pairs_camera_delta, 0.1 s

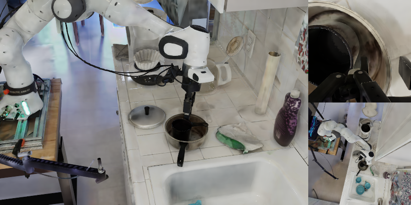R 131 49 1314, -8 90 43, 26 -40 88, 37. Camera 870, 0 -81 -59

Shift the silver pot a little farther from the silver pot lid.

position x=+8 y=+12 z=+8 rotation rx=+0.8 ry=+1.1 rz=-1.6 grip=-1
